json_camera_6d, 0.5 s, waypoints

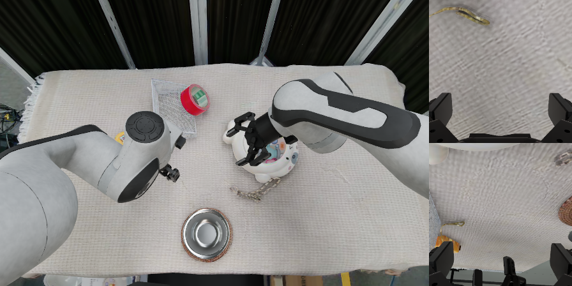R 57 17 756, -68 45 57, 28 89 -37, 85. L -172 77 780, -14 33 93, 84 54 -6, 85. Camera 850, -1 -38 -93
{"right": {"position": [0.057, 0.017, 0.756], "rotation": [0.673, 0.089, 0.735, 0.281, 0.888, -0.365], "gripper": 0.085}, "left": {"position": [-0.172, 0.077, 0.780], "rotation": [0.524, -0.776, 0.351, 0.840, 0.539, -0.062], "gripper": 0.085}}

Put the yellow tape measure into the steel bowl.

{"right": {"position": [0.057, 0.017, 0.756], "rotation": [0.674, 0.090, 0.733, 0.280, 0.887, -0.367], "gripper": 0.085}, "left": {"position": [-0.314, -0.036, 0.827], "rotation": [0.741, -0.622, 0.253, 0.671, 0.685, -0.284], "gripper": 0.085}}
